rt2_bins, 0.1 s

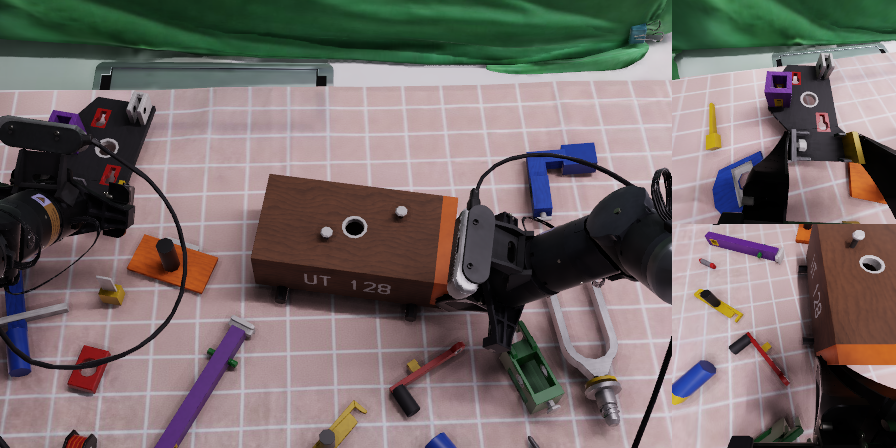R 386 -93 31, 8 61 -79, 99 -12 0, 7. L 494 293 56, 70 -12 -71, -17 -99 0, 71. Camera -1 14 861, 49 1 -87, 3 -100 0

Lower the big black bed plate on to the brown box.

0 128 128 128 128 128 128 255 128 128 128 128 128 128 180
